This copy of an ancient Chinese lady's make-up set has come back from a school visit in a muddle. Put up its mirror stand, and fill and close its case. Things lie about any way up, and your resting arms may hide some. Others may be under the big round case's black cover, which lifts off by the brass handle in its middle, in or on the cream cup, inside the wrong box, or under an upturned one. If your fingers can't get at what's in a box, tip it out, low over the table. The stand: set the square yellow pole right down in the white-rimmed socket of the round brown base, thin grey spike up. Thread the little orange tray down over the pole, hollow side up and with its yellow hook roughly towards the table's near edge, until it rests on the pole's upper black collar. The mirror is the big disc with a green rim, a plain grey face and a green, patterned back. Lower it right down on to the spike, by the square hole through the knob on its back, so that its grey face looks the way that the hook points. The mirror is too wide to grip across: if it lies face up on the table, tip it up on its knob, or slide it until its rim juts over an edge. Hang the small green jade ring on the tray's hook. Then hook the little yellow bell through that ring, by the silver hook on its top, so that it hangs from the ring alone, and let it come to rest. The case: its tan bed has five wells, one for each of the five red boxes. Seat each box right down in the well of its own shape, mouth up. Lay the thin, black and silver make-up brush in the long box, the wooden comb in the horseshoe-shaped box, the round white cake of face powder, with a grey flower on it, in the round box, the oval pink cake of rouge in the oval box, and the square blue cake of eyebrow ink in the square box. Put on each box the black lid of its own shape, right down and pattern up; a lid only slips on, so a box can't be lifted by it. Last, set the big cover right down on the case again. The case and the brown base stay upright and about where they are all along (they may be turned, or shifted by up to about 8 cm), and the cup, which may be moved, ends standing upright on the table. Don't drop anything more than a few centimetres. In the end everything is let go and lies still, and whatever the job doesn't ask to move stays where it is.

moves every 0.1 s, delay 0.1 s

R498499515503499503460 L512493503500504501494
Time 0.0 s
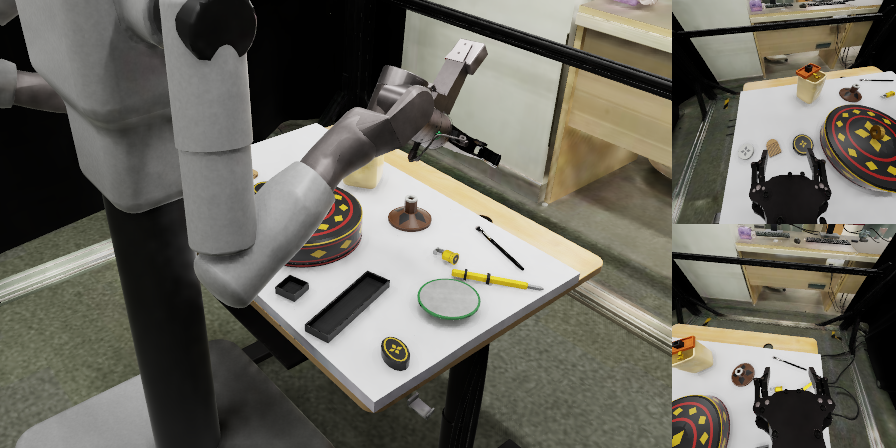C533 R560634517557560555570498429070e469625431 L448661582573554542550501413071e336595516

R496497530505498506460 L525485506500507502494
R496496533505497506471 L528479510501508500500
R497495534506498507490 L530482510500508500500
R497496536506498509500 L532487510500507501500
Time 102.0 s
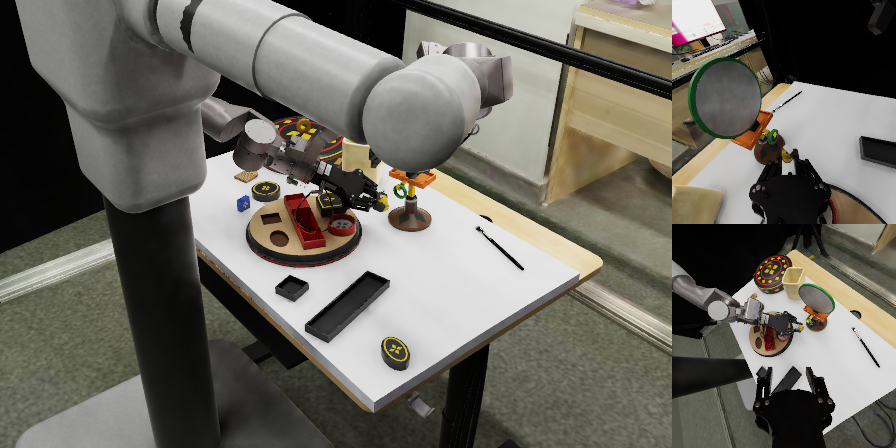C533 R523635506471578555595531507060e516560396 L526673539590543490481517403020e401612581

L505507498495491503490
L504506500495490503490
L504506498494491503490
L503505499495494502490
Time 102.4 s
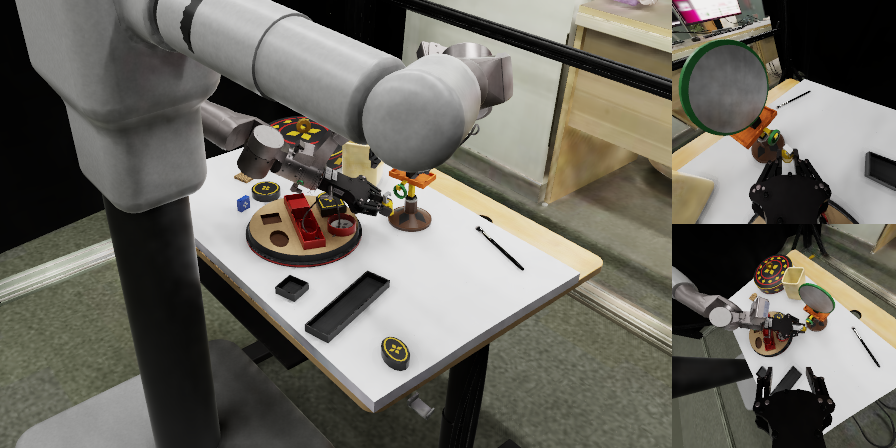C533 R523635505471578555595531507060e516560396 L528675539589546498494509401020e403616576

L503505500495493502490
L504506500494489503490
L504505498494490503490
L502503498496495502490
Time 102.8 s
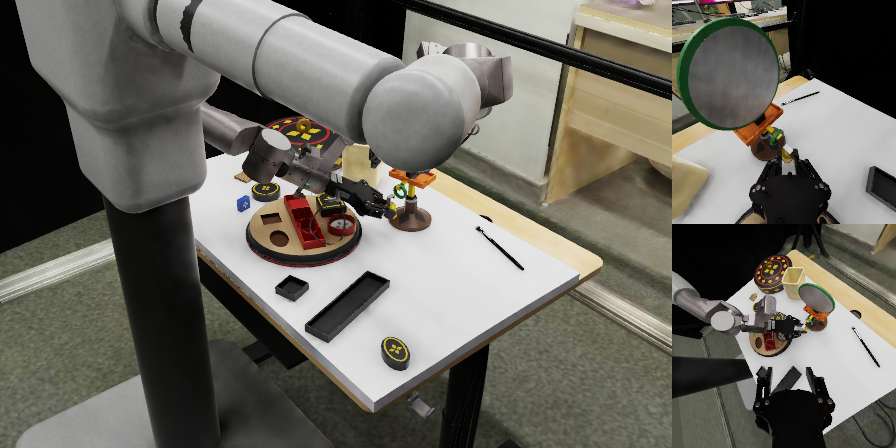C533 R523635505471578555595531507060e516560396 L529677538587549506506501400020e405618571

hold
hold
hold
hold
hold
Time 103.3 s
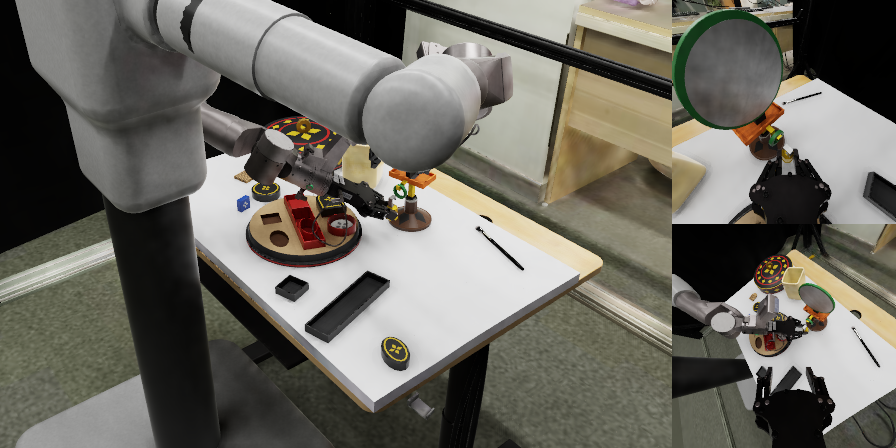C533 R523635505471578555595531507060e516560396 L529677539586550506507500400020e405619570

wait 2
L502498502
L504497505500499502490
L506496506500498502490
L509493506500499501490
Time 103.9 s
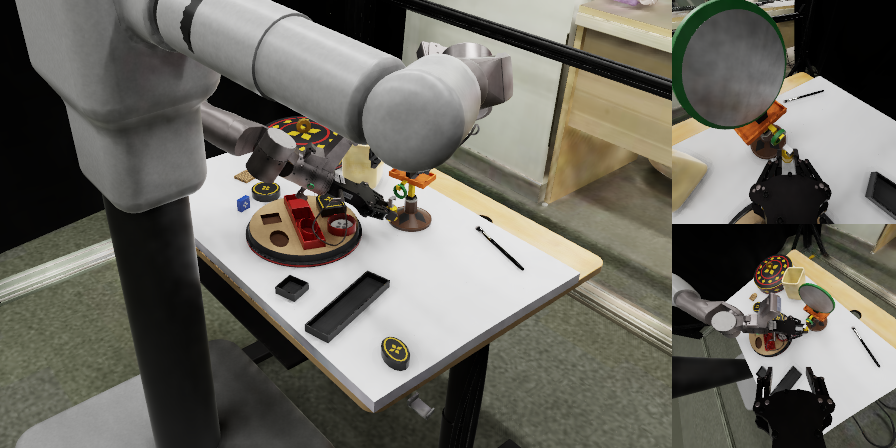C533 R523635505471578555595531507060e516560396 L530677540585552508509500400020e406619570

L507496506
L506497507
L505499506
L506499506
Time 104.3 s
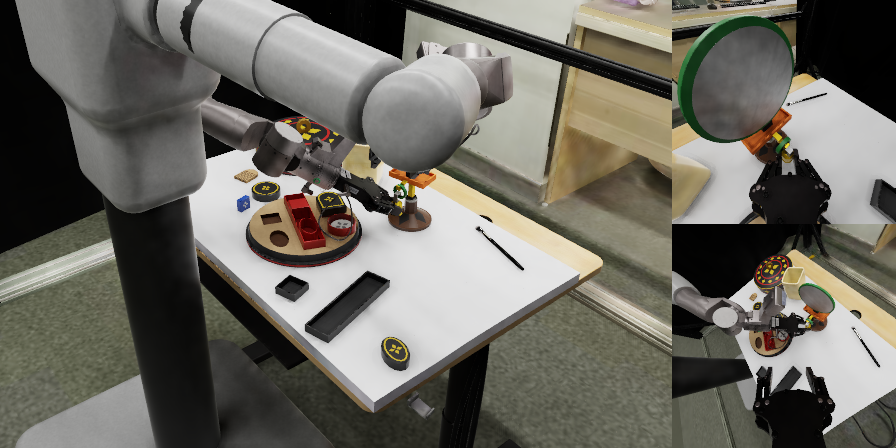C533 R523635505471578555595531507060e516560396 L532677542584553508509500400020e407618570

L506498506
L506498506
L504501504
L502504502
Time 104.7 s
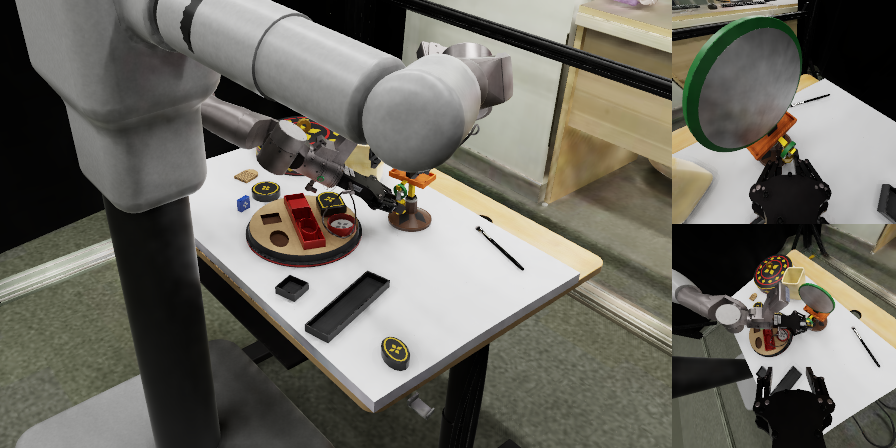C533 R523635505471578555595531507060e516560396 L534677544584553508509500400020e408618570

L501502500
L499501498
L498501496
L499501497
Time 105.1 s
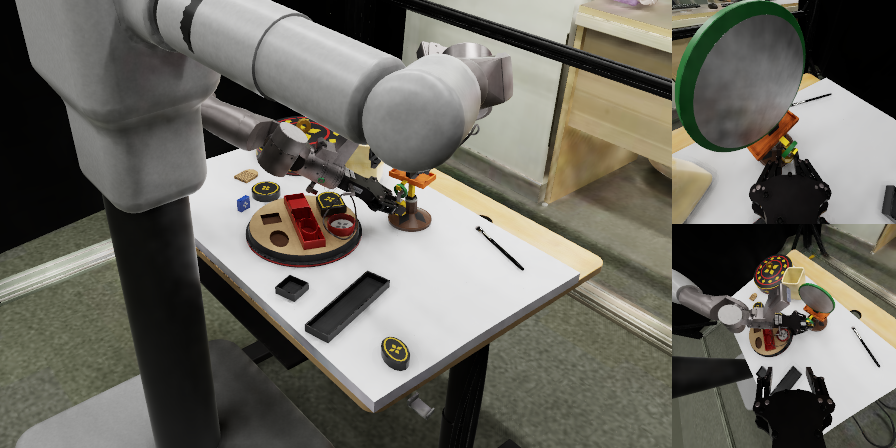C533 R523635505471578555595531507060e516560396 L533678544584553508509500400020e409618570

L500500498
hold
hold
L500499499500500499514
L500500499500500500510
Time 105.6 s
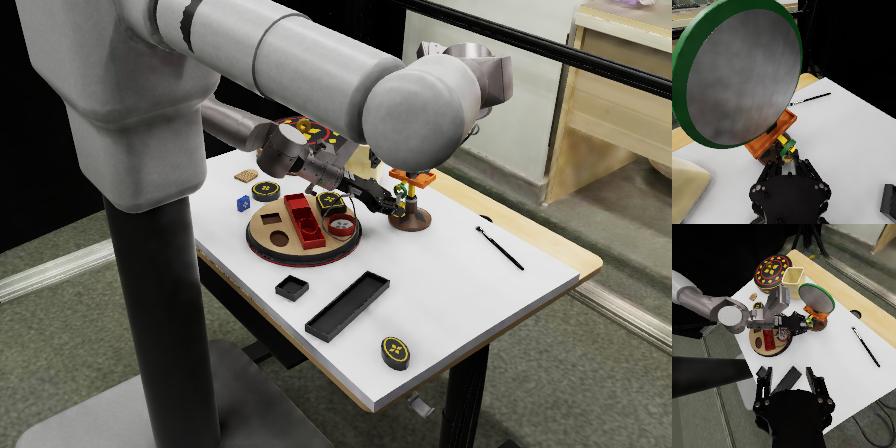C533 R523635505471578555595531507060e516560396 L533678544585552508509500400021e408618570

L500501500500500500508
hold
hold
hold
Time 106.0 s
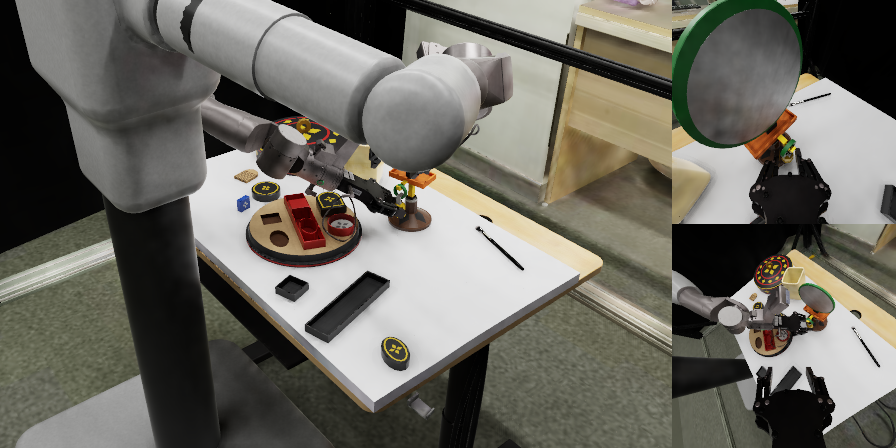C533 R523635505471578555595531507060e516560396 L533678544585553508509500400029e408618570

L495496499
L489493498
L486492498
L486493499
L491496500
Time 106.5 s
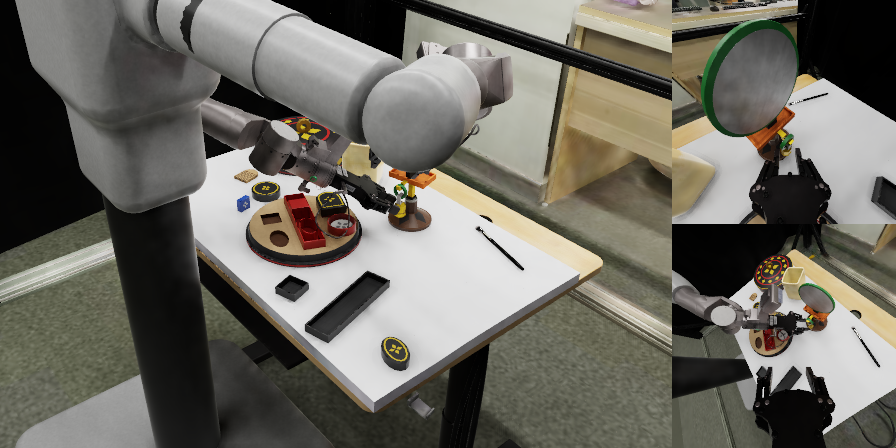C533 R523635505471578555595531507060e516560396 L529675543585552508509500400029e405618571

L496499500
hold
hold
hold
L487495500500499502526
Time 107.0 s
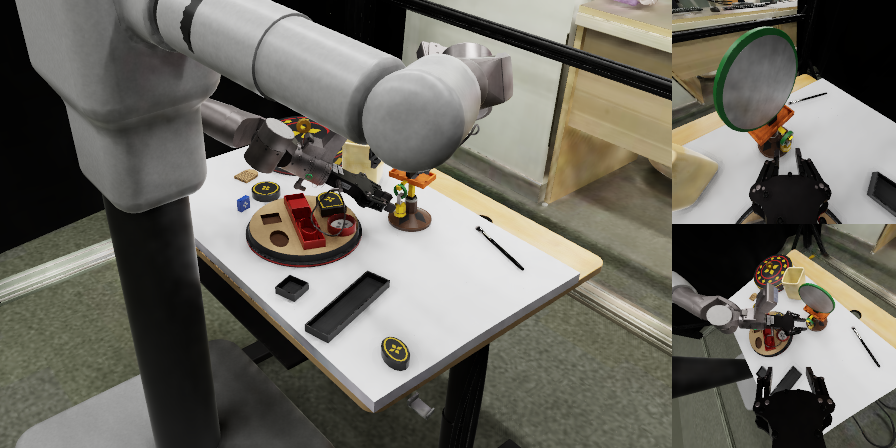C533 R523635505471578555595531507060e516560396 L528675543585552508509500400029e402618573

L475489500500499503526
L470491501499498505516
L469496505498497508500
L469497505497497509500
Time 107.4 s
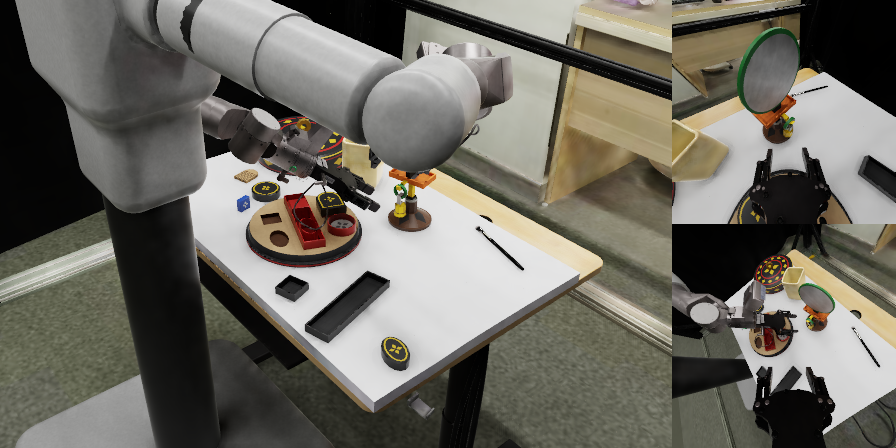C533 R523635505471578555595531507060e516560396 L516673544580560510512500401054e396617575

L469496506498497509500
L469496506498497510500
L470497506498496510500
L472496507498496509500e482501496
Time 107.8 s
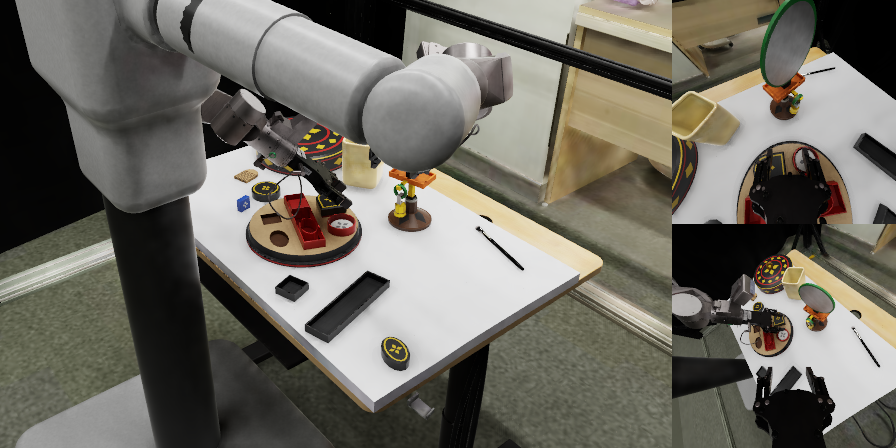C533 R523635505471578555595531507060e516560396 L503672547569571512518500402054e389616577

L472497506498497508500e481501495
L475498506498497507500
L478499504498497507500
L488498503499498504500
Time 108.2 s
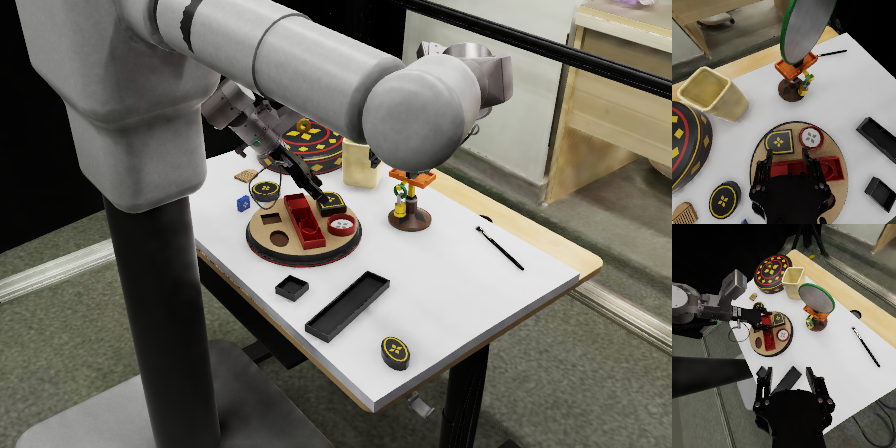C533 R523635505471578555595531507060e516560396 L492672549559579513522499402054e383616576

L491498502500499502500
L489499503499499503500
L490500502499499503500
L493499503500499502500
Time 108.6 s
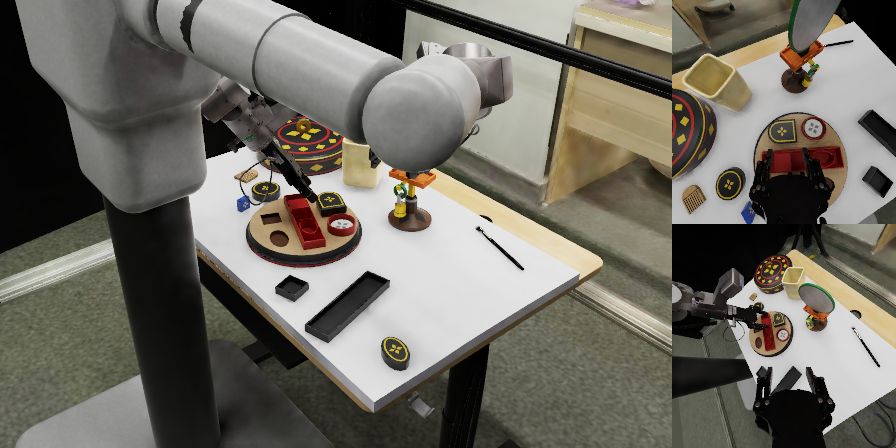C533 R523635505471578555595531507060e516560396 L488671550556582513523499403054e381615576

L493499502500499502500
L493499502500499502500
L496499501
L496500502499499502500
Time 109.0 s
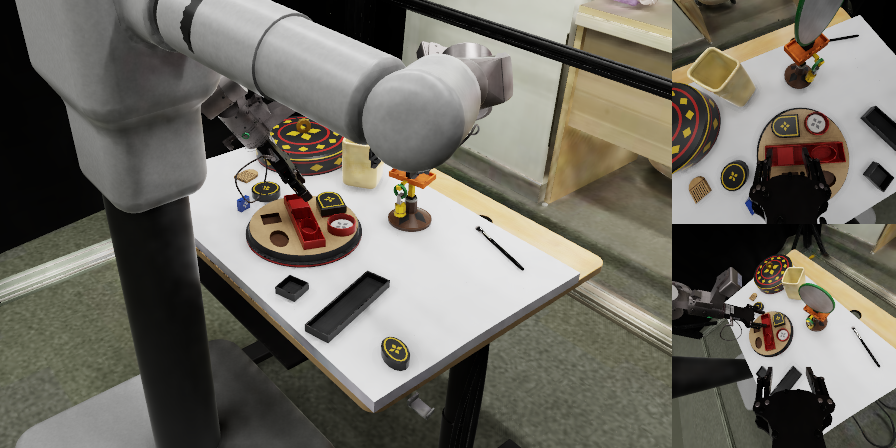C533 R523635505471578555595531507060e516560396 L486671550554583513524500403054e380615576

L494500502e495503493
L495499502500499502500e494503492
L497499499
L501498500
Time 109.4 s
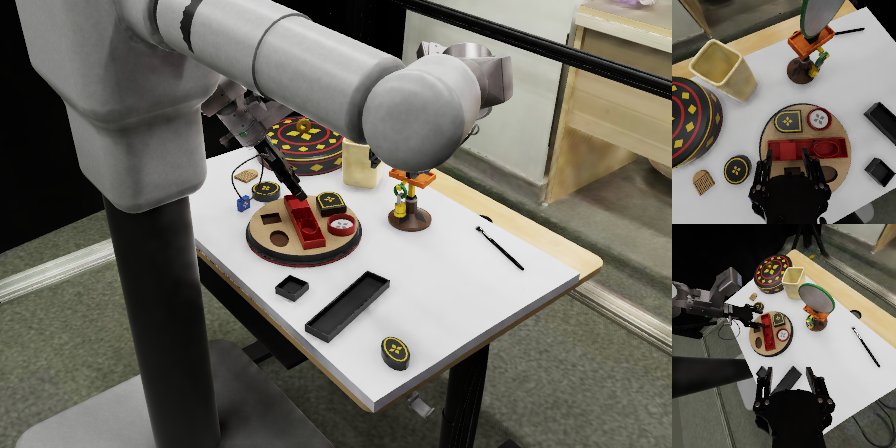C533 R523635505471578555595531507060e516560396 L484671551551585514525500403054e378616574

hold
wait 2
L501506499
L500513499
L499517499
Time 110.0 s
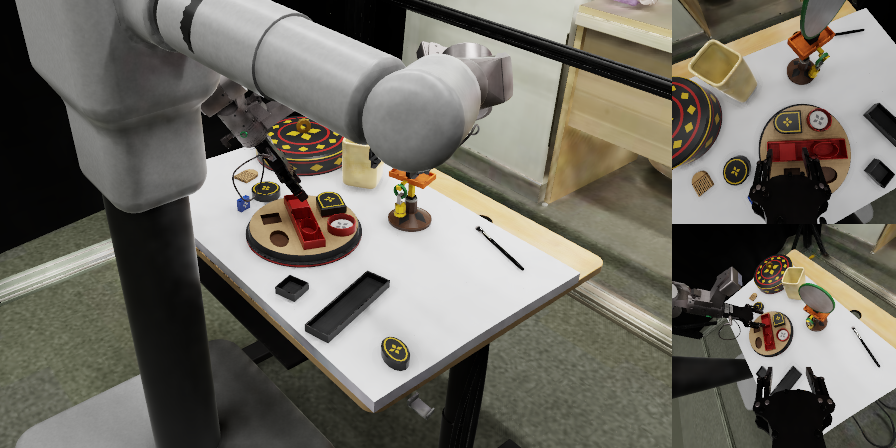C533 R523635505471578555595531507060e516560396 L484673550551585513525500403054e379616574

L499515500
L499512500
L500506500
L500505500
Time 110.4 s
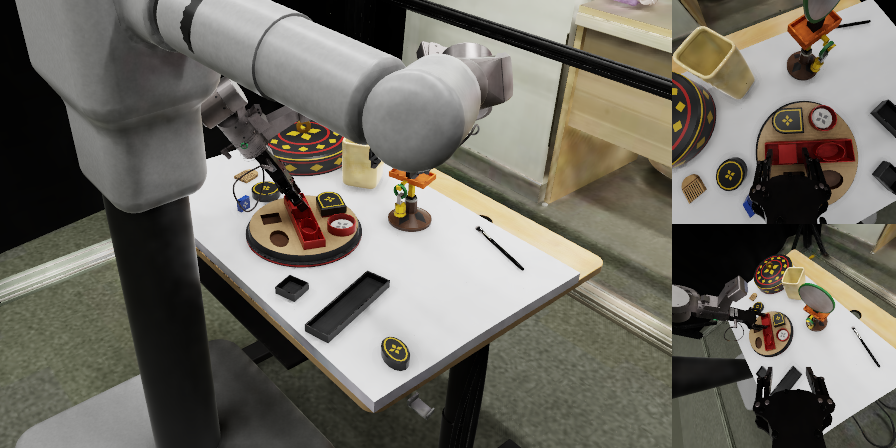C533 R523635505471578555595531507060e516560396 L484678550551585513525500403054e378616574

L500506500
L500508500e497502495
L500508500e498502495
L499508499
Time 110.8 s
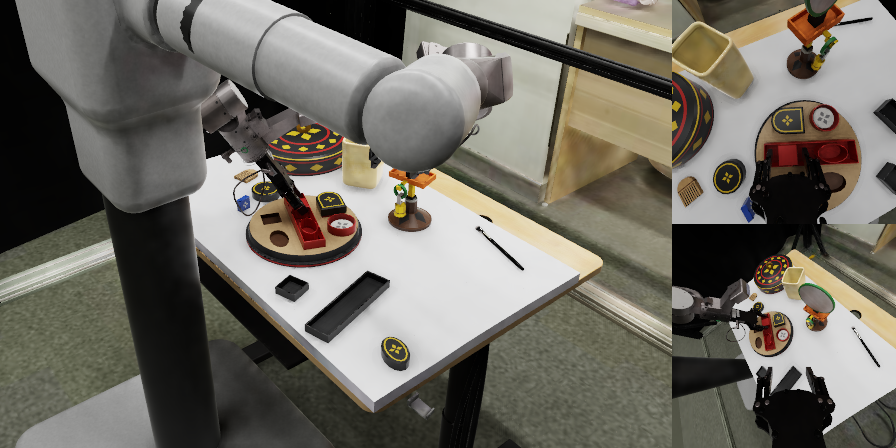C533 R523635505471578555595531507060e516560396 L484680550551585513525500403054e378616573

L500504500
hold
L500501500499499499460
L500501500500499500460
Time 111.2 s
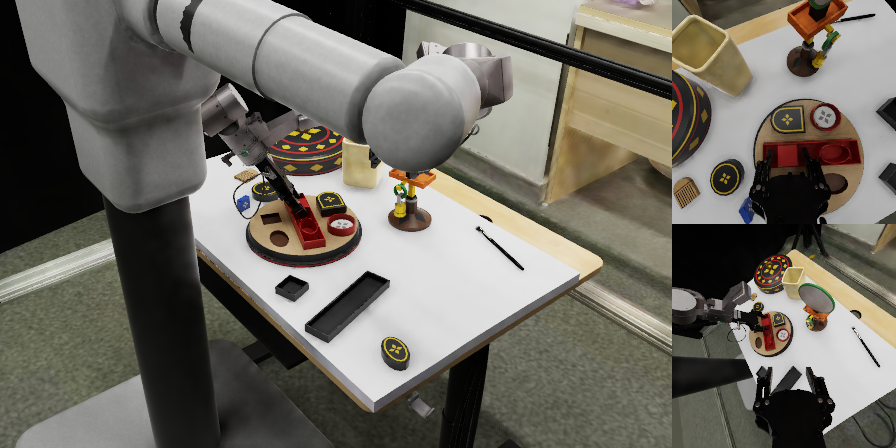C533 R523635505471578555595531507060e516560396 L484681550552585513526499403042e378617573

L499501501500500500460
L500500500500500500466
L500500502500500500466
L500501501500500500466
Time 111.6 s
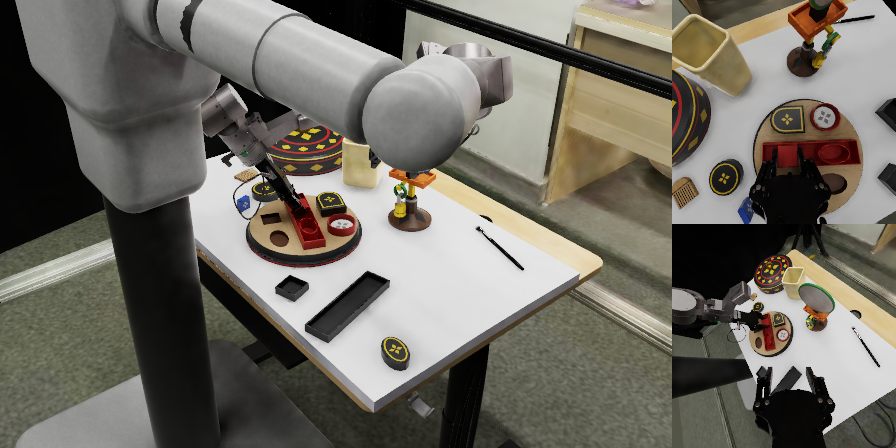C533 R523635505471578555595531507060e516560396 L484681550551585513526499403035e378617573

hold
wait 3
L500497501
L500493501
L500490501
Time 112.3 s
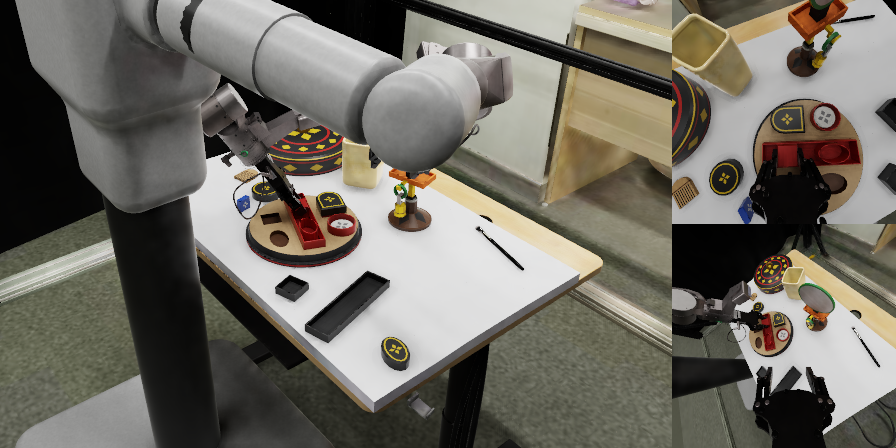C533 R523635505471578555595531507060e516560396 L484680550551585513526500403035e378617573

L501489500
L501490500500499500490
L501490499
L501486498
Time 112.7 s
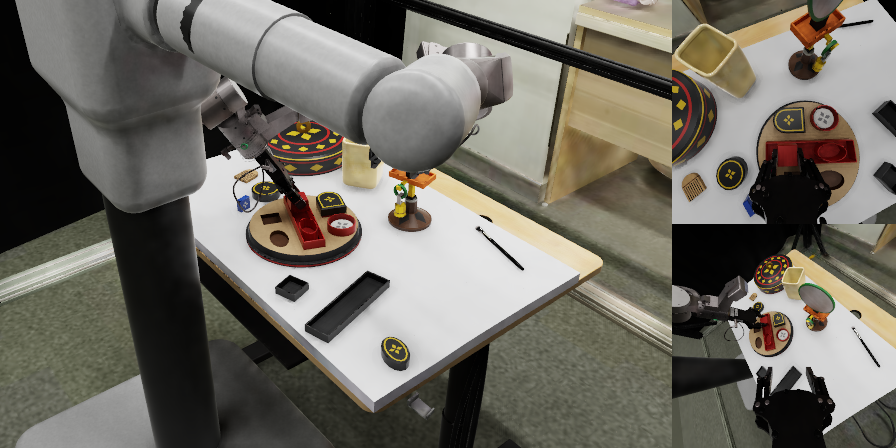C533 R523635505471578555595531507060e516560396 L483677551551585514527500404035e378617572

L501482498
L501487499e497503493
L501495499e497503494
L500499498
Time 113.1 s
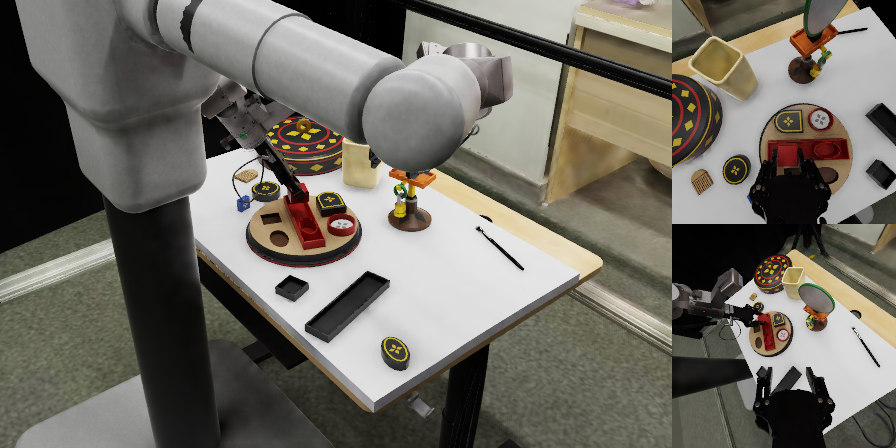C533 R523635505471578555595531507060e516560396 L483673551551585514527500404035e377617571

L501499498
L501499499
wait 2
R494502506507498501494 L503493497493498496490
R488504512515496502494 L505487494485497493490
R486508511516496503500 L505484496483496491490
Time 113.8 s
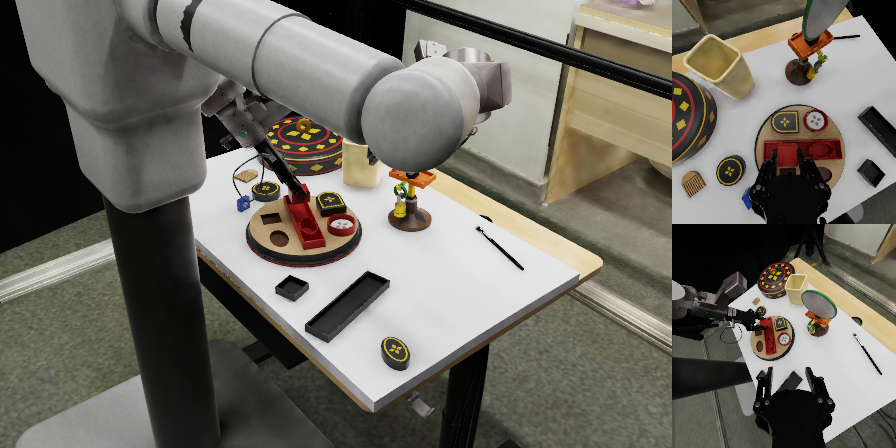C533 R521634509468570563594530514056e516560396 L485670548555583505528487405035e375616572

R486509511515496503500 L506484498484496491490
R486509512516495503500 L505484497483496492490
R485509512516495503500 L505484497483496492490
R485510512515496503500 L505485497484496492490
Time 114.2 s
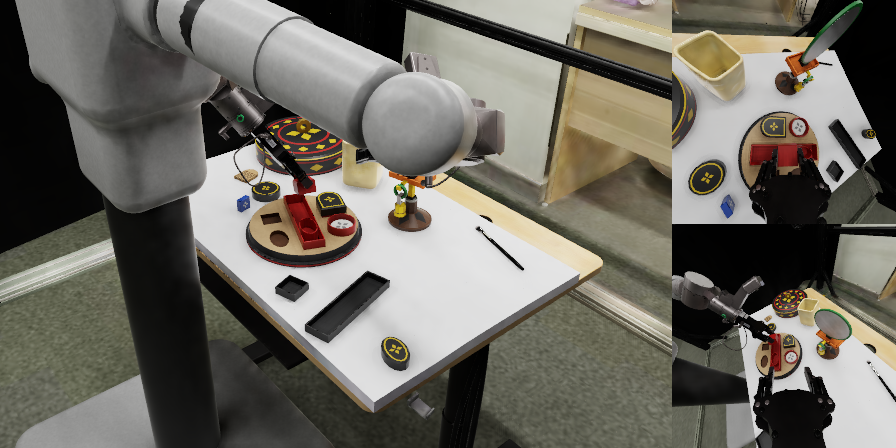C533 R516636515462552577592528527055e517563398 L488664546565575488529460413035e368612575

R484509513516496503500 L504485497484496492490e483494496
R484509513516495503500 L504485497483496492490e484495495
R484510512515495502500 L504485497483495492490
R485509513516495502500 L504487498483495492490
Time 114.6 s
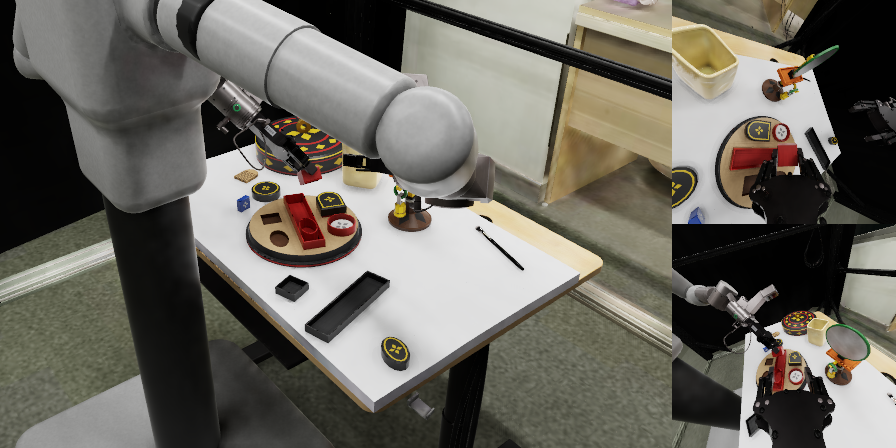C533 R510638521455530584589521540055e520570404 L490657544575561474527436428035e362610574

R485509513516495503500 L504487497483496492490
R486509513516495503500 L504488498484496493490
R487508512516495503500 L505487497483496493490
R489507510516496502500 L505487497483496492490
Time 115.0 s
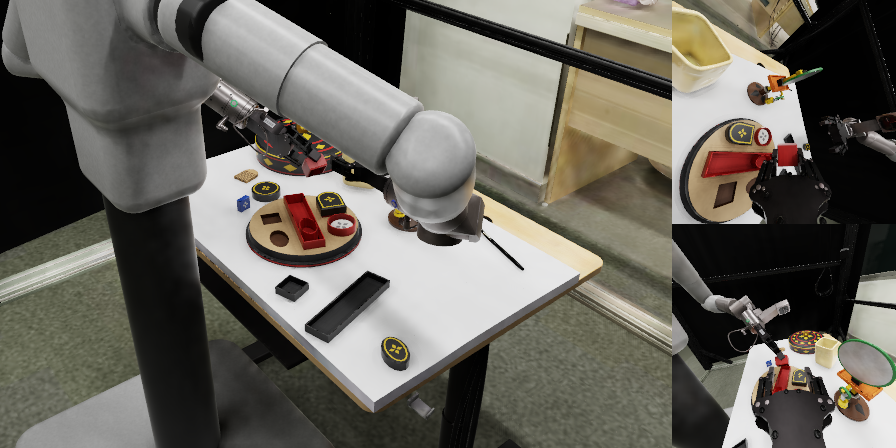C533 R504640526448507585585513551055e521581413 L492650541583543464521417449035e358609572

R491506509516496502500e493535524 L505487497483496492490
R493506508516496502500e490536525 L504488496483496493490
R495505507515497502500 L504489497485496493490
R496504505509498502500 L503493498490497495490
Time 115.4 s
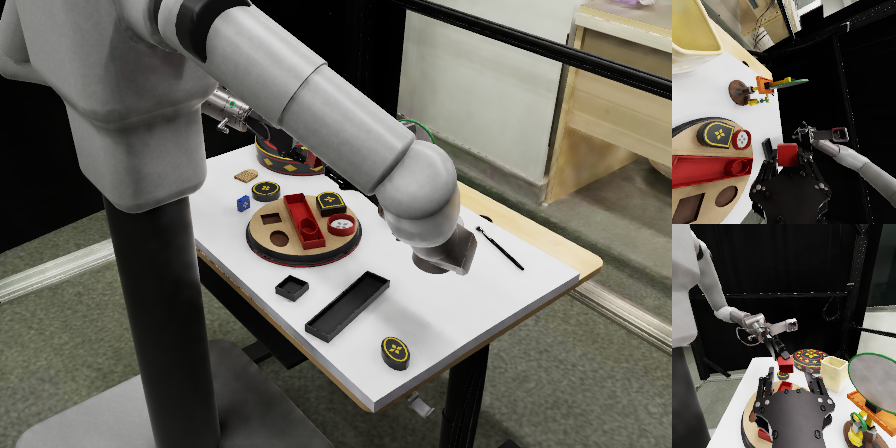C533 R501641528443485581581502558055e520592422 L494644539589524460513405471035e356609569

R499503504503499501500 L503495499491497496490e499506488
R501501502 L503494498489497496490e500506487
L502495498489498496490
Re495505498 L502497499493499497490
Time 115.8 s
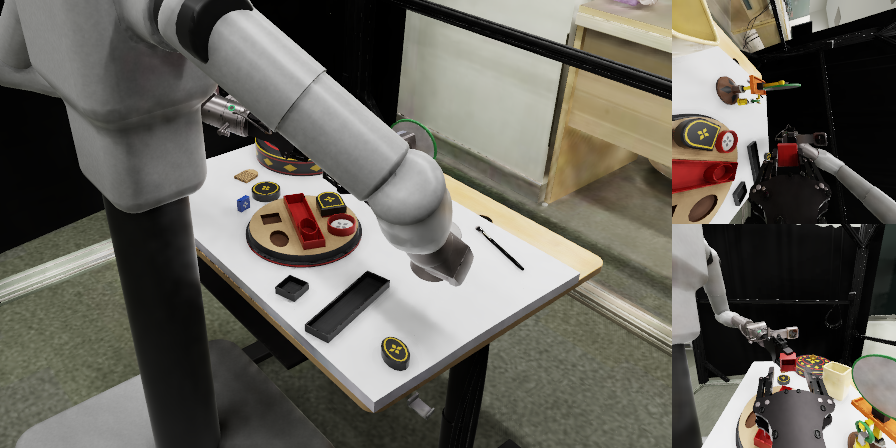C533 R500641529442483580581501559055e518597425 L495641539591513461508401485035e356611565

Re495505497 L502496499492498496490
L502493498488497494490
L502496498488497495490
L501500498494499498490
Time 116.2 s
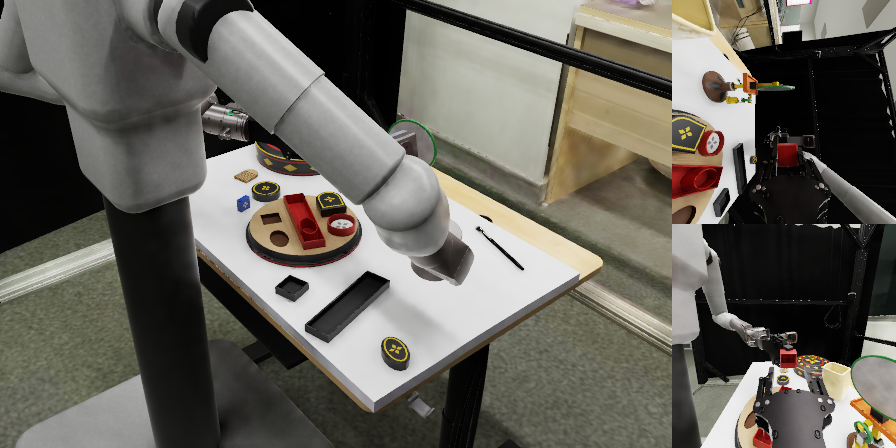C533 R501641529442483580581501559055e517597425 L496639539593501463501400499035e357613562

hold
hold
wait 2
R496499505
R492498511
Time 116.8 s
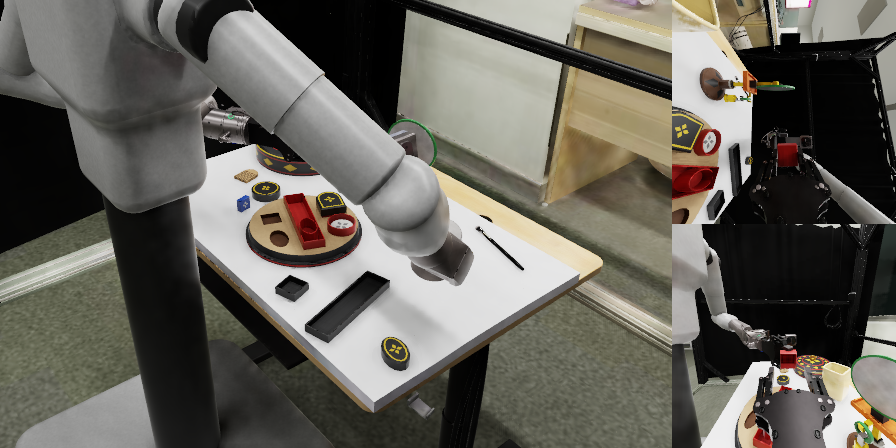C533 R501642530443483580581501558055e517598425 L496640538593500463501400501035e357613561

R489496513
R491496511
R493497509501499500500
R496497505
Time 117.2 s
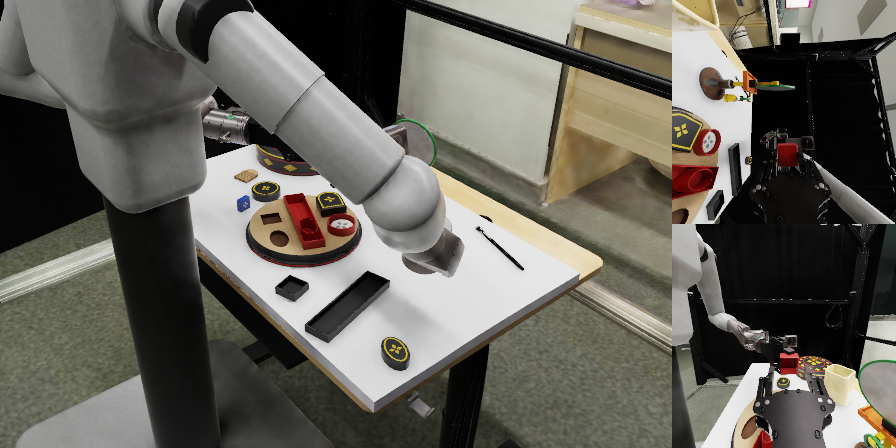C533 R497641534442483580581501559055e517599426 L496639538593500463501400501035e357613561

R498498505e496505500
R497498505e495505500
R496497506
R495497506
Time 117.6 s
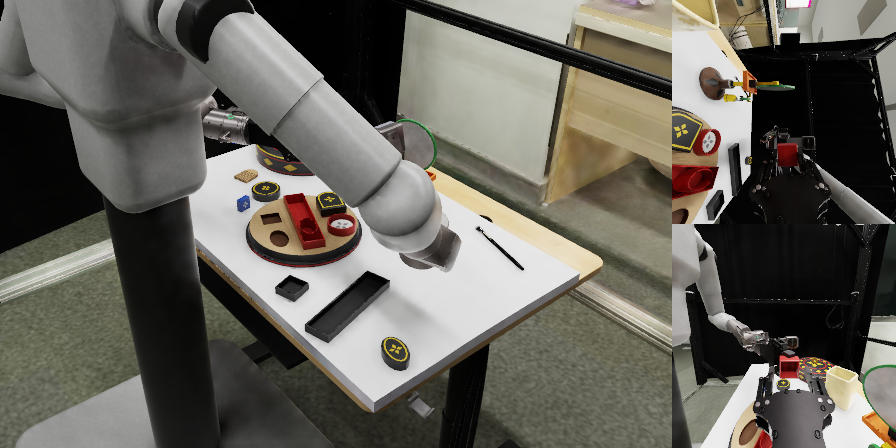C533 R496640536442483579581500559055e516600427 L496639538593500463501400501035e357613561

R496498506
R497498503
R499498501
R500499500501499500460
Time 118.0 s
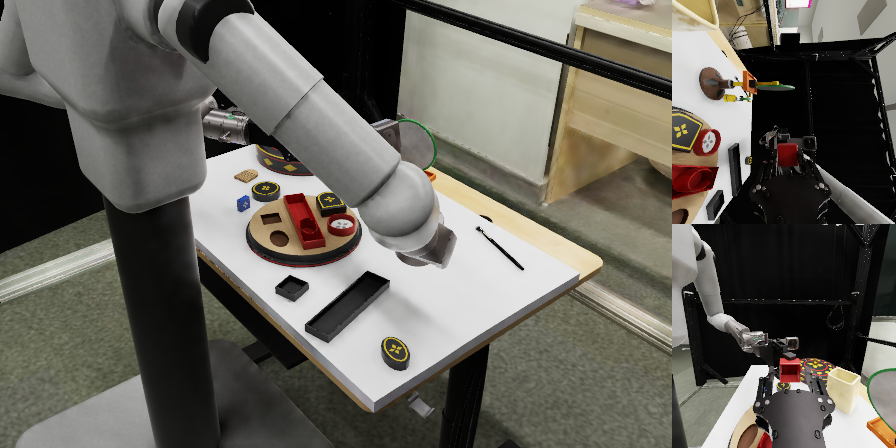C533 R495640538442482579581501559055e516600427 L496639538593500463500400501035e357613561

R500499500501500500460
R501499501500500500460
R500499501500500500466
R500499500500500500466
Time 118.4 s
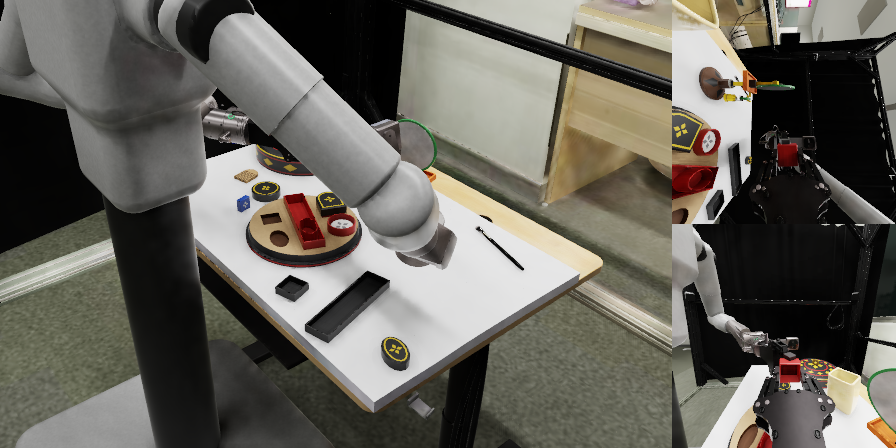C533 R495640537442482579580501559035e516600428 L496639538593500463501400501035e357613561

R500499500500500500466
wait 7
L500500501500500500516
L500500501500500500516
L500500500500500500513
hold
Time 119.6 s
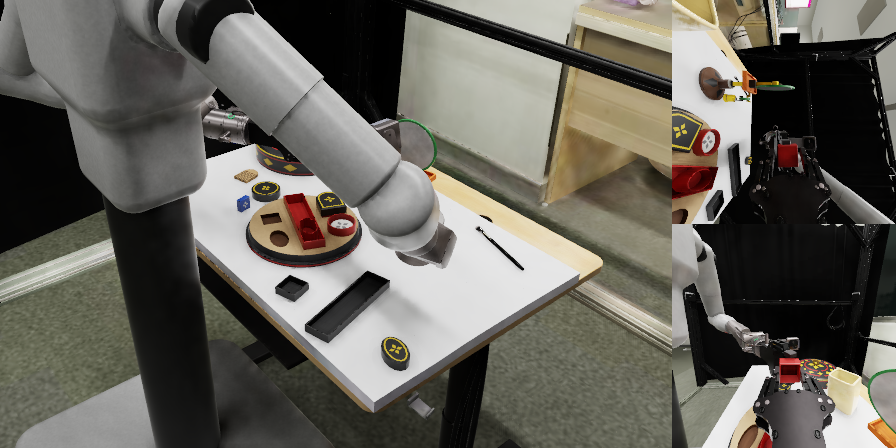C533 R495640538441482579580501560035e516600428 L496639538593500463500400501049e357613561

hold
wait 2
L488500505
L476500510
R502500498 L473505515505504500521
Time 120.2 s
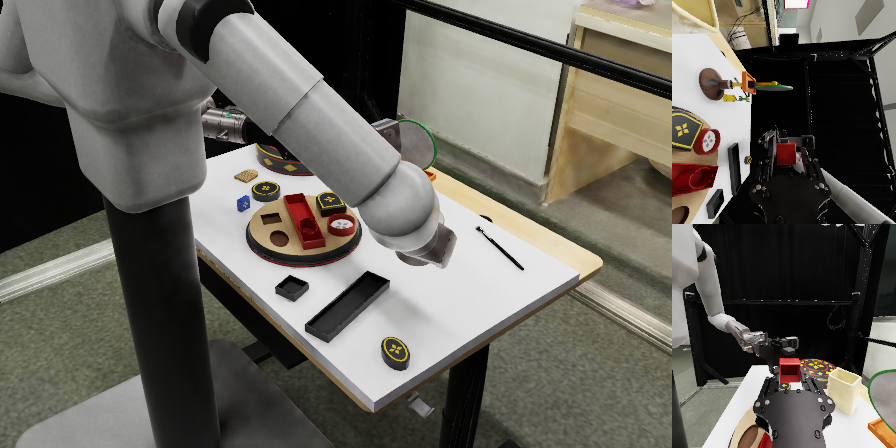C533 R495640537441482579580501560035e516600428 L492639540593499463500400501049e355611563

R503501496 L476508517510508499521
R499506499497496493490 L485510522514510499513
R493510502494492486490 L492511523516511498500
R492507504494491484490 L496509523516511497500
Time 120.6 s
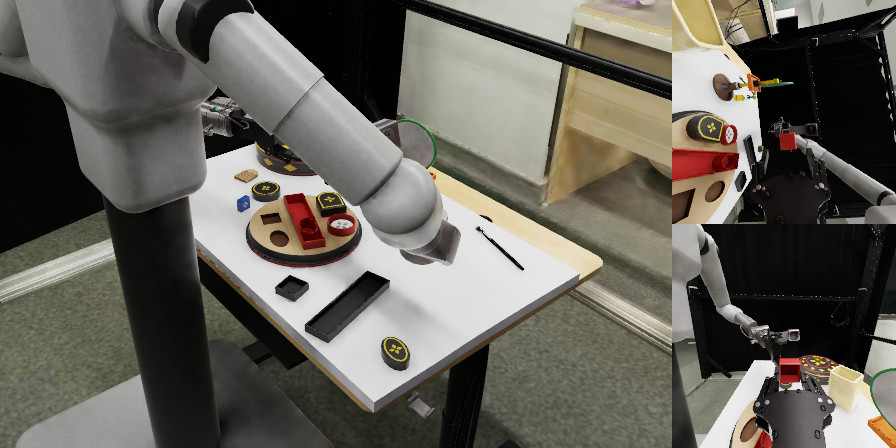C533 R493643537435492576576496564035e518598428 L485642547587504451495402483070e353605572

R492507504495491484490e508491502 L496510523516511498500
R492507504495491484490e507492503 L496510523516511498500
R492506505494491485490 L496509523516511497500
R491506505494491484490 L495509523516511497500
